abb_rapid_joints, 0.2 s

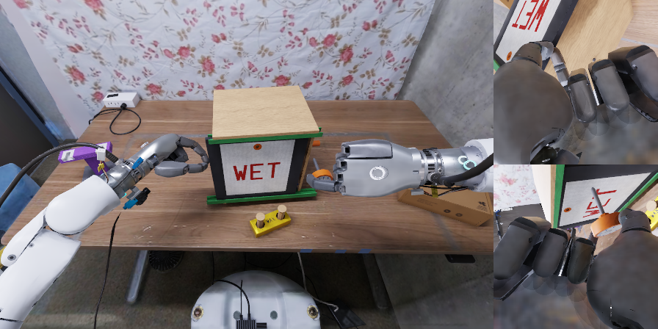R joints -86 -55 34 -141 -93 55 -34, 342 -127 240, 74 27 -62, 6 -94 -35, 39, tips -60 -140 229, -60 -192 232, -20 -142 134, -1 -145 130, 17 -145 120. L joints 85 33 -9 -125 6 -6 -20, 425 127 200, 5 -77 -64, 100 8 -2, 0, tips -67 163 209, -69 170 211, -35 150 115, -16 152 116, 7 157 113. Camera 42 28 609, 68 1 -74, 0 -100 -1
T_ROB_R: MoveAbsJ [-85.8,-54.9,34.4,-141.3,-92.9,55.4,-33.6], vmax, fine, tool0;
T_ROB_R: g_MoveTo 38.5;
T_ROB_R: Set_thumb [-60.3,-140.5,229.4];
T_ROB_R: Set_index [-59.9,-192.1,231.9];
T_ROB_R: Set_middle [-20.5,-141.5,133.6];
T_ROB_R: Set_ring [-0.9,-145.1,130.2];
T_ROB_R: Set_little [17.3,-145.5,119.5];
T_ROB_L: MoveAbsJ [84.7,32.6,-9.0,-125.0,6.3,-6.5,-19.6], vmax, fine, tool0;
T_ROB_L: g_MoveTo 0.0;
T_ROB_L: Set_thumb [-66.6,163.1,209.1];
T_ROB_L: Set_index [-69.4,170.1,211.4];
T_ROB_L: Set_middle [-35.3,149.6,115.1];
T_ROB_L: Set_ring [-15.6,151.5,115.7];
T_ROB_L: Set_little [7.4,157.1,113.1];

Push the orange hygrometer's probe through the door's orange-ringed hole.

T_ROB_R: MoveAbsJ [-85.6,-54.9,34.8,-141.4,-93.1,55.1,-33.7], vmax, fine, tool0;
T_ROB_R: g_MoveTo 0.0;
T_ROB_R: Set_thumb [-60.4,-140.4,229.4];
T_ROB_R: Set_index [-59.9,-192.0,231.9];
T_ROB_L: MoveAbsJ [83.9,32.3,-7.6,-126.3,7.6,-5.0,-18.9], vmax, fine, tool0;
T_ROB_L: Set_index [-69.4,170.0,211.3];
